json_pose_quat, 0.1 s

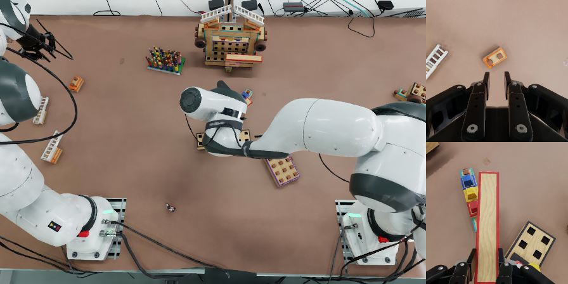R 368 18 119, 27 -31 -91, -77 -64 -1, 31. L 583 708 210, 8 1 -100, 64 -77 5, 23. Camera -49 58 1044, 33 1 -95, 1 -100 -1
{"right": {"position": [0.368, 0.018, 0.119], "rotation": [0.085, 0.883, -0.418, 0.196], "gripper": 0.031}, "left": {"position": [0.583, 0.708, 0.210], "rotation": [0.011, 0.939, 0.342, 0.037], "gripper": 0.023}}

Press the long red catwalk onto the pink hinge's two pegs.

{"right": {"position": [0.367, 0.016, 0.117], "rotation": [0.086, 0.885, -0.418, 0.183], "gripper": 0.000}}
